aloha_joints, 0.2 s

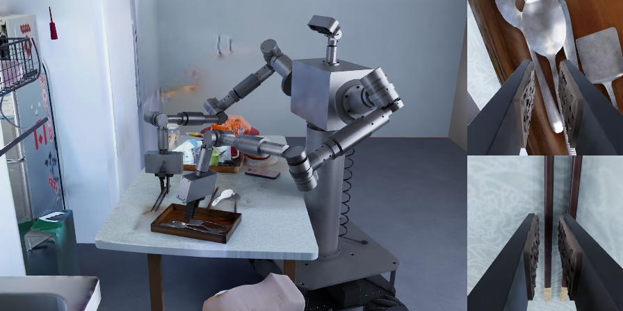R joints 147 -90 -96 -54 29 101 -40, 566 -221 22, 1 1 -100, 90 -43 0, 13. L joints 24 81 -28 -77 -56 74 -17, 553 117 61, 23 -9 -97, -81 -56 -14, 16. Camera 936 1614 847, -32 -88 -34, -94 34 0
[0.426, 1.418, -0.497, -1.346, -0.985, 1.288, -0.299, 0.21, 2.562, -1.578, -1.684, -0.938, 0.510, 1.758, -0.693, 0.17]

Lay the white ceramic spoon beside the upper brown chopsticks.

[0.426, 1.418, -0.497, -1.346, -0.985, 1.288, -0.299, 0.21, 2.564, -1.576, -1.682, -0.942, 0.510, 1.764, -0.692, 0.26]
